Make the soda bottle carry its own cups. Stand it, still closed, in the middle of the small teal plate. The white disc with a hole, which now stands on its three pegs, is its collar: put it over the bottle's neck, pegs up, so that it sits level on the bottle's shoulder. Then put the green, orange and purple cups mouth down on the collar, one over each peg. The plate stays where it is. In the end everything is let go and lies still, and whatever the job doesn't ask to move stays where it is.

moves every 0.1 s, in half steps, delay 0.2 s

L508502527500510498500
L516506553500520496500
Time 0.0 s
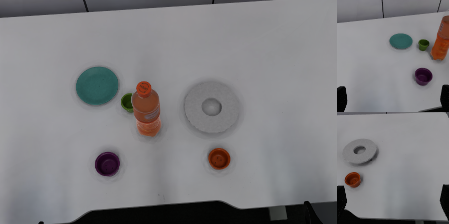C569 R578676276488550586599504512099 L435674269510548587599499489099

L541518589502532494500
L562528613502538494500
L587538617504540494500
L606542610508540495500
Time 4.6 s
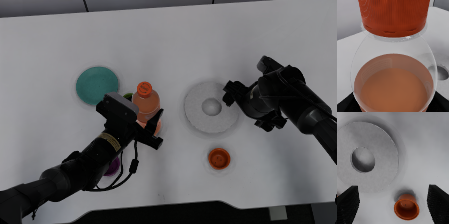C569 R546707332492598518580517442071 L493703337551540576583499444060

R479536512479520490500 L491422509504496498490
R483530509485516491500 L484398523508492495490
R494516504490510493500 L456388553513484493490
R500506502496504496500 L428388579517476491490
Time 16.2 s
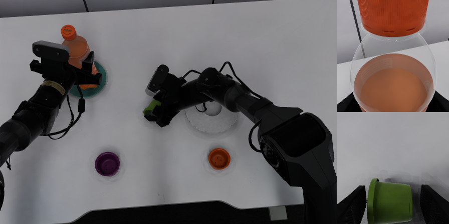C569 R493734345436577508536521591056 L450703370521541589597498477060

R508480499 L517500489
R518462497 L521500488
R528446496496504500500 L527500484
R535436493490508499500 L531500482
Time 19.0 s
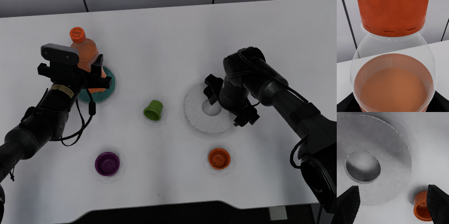C569 R539717335499600500570501428070 L456698366521541589597498478060

R502498502
hold
hold
hold
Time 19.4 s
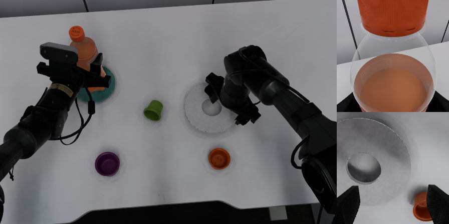C569 R539716336499600501570501428070 L456698366521541589597498478060

L504512498
L508524497
L508528497
L504538494
L505544490494500502490
L507542490494500502490
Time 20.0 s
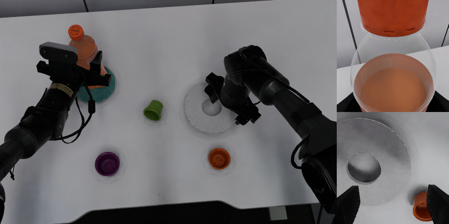C569 R539716336499600501570501428070 L456697367521538590598498478060

L507534490
L507528492
L507524492
L507524492
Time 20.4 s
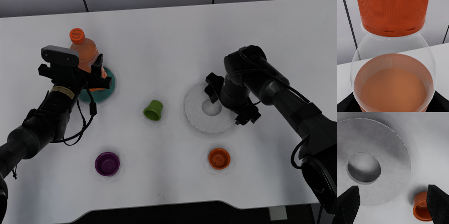C569 R539716336499600501570501428070 L456700367521538590598498478060

L511524489
L515524487
L517522485
L519518487
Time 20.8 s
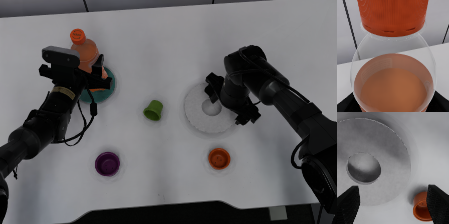C569 R539716336499600501570501428070 L456700366521538590598498478060

L517516487
L517514487
L513514489
L507512490
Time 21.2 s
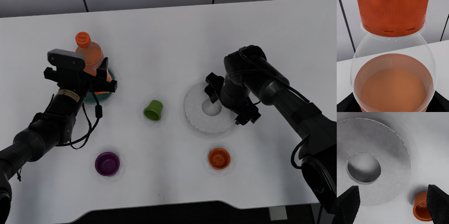C569 R539716336499600501570501428070 L459701365521539590598498478060

L505510492
L502512494
L496494498
L488478501
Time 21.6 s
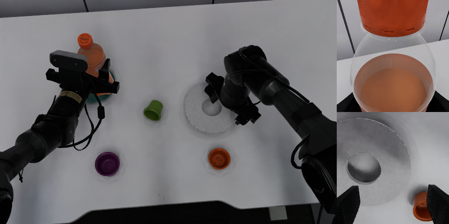C569 R539716336499600501570501428070 L460701365521539590598498478060

L475474508
L469472516
L473476516
L485484509
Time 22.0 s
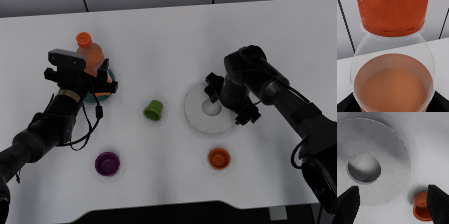C569 R539716336499600501570501428070 L458700365521541589597498478060

L494490504
L498492502
L498492502
L498490502
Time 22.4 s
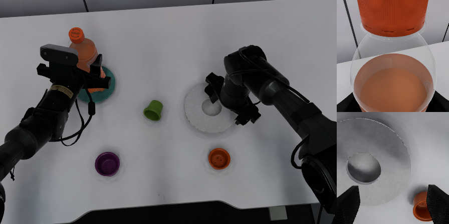C569 R539716336499600501570501428070 L455699366521541589598498478060

L498492502
L500492502
L500496502
hold
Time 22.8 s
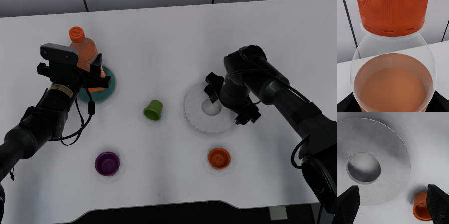C569 R539716336499600501570501428070 L456698366521541589598498478060

hold
hold
R502520500 L492510505
R502540502 L483518509
R502566502500502498500 L485526509
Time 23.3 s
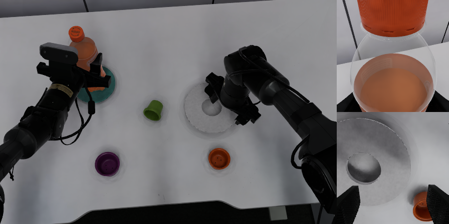C569 R539716336499600501570501428070 L456698366521540589597498478060

R504586502 L489534507
R504584500 L496534506
R502572500 L500532502
R502552500498500500495 L498524500
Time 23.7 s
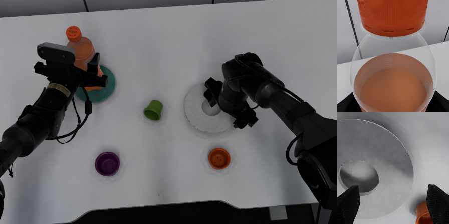C569 R539726336500600501569501428070 L454700367521540589597498478060

R504540500498500500495 L498520500
R504528498498500500493 L498518498
R504520496498500500495 L498518498
R502516496 L498518498
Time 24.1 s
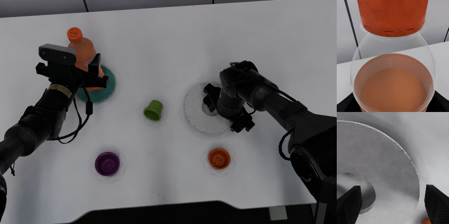C569 R539731336500600501569501428064 L454701368521540589597498478060

R502514494 L496518498
R502514494 L498516498
R502514494 L498512496
R502510496498500500474 L498508498
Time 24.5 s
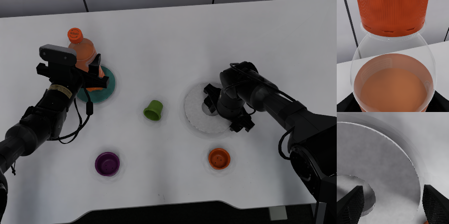C569 R539732336500600501569501428061 L454702368521540589597498478060

R502506498498500500474
R500504500500500500486
R500502498500500500488
R500502500500500500488
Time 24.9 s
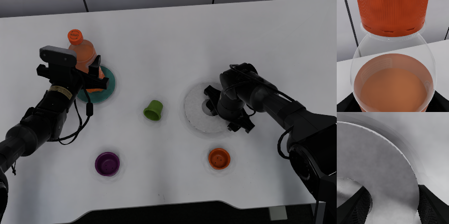C569 R540733336500600501569501428049 L454703368521540589597498478060

R500502498500500500488
L500502498500500502533
L500502498500500502533
L498506498498500502523
L498520494492498501505
L498522494490498501500
